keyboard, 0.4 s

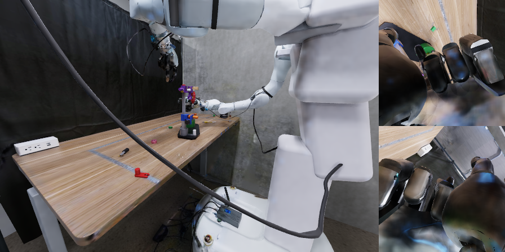R -45 95 933, -46 16 -88, 89 9 -45, 44, tips -26 -134 246, -24 -190 246, -5 -143 145, 21 -137 143, 37 -147 131. L -111 -48 763, -26 97 -2, 9 4 99, 36, tips -45 144 231, -44 190 229, -20 155 132, 0 156 130, 15 166 116. Camera 294, 0 26 97, 100 0 0

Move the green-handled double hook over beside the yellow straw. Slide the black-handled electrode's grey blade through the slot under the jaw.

R> a24 f10 w9 i8 l2 z2 L> a45 f9 s14 k2 q6 j5 z3
